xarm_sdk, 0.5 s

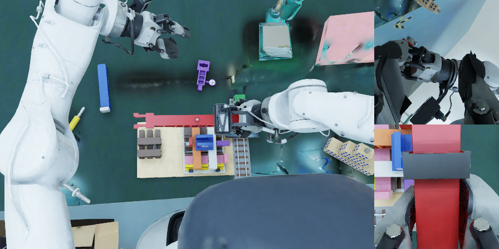R 394 -65 221, 13 61 -78, 99 -5 14, 28. L 568 38 344, -8 -84 -54, 34 -53 77, 41. Camera 170 52 1050, 26 -2 -97, -7 -100 0
right.set_servo_cartesian([394.0, -65.2, 221.2, 170.1, -37.9, 93.5])
right.set_gripper_position(199)
left.set_servo_cartesian([567.8, 38.0, 343.5, 125.0, 19.5, 7.4])
left.set_gripper_position(289)

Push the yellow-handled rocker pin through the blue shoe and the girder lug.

right.set_servo_cartesian([369.7, -66.5, 192.9, 178.3, -30.8, 88.0])
right.set_gripper_position(0)
left.set_servo_cartesian([568.0, 37.8, 344.6, 125.0, 19.4, 7.3])
left.set_gripper_position(292)
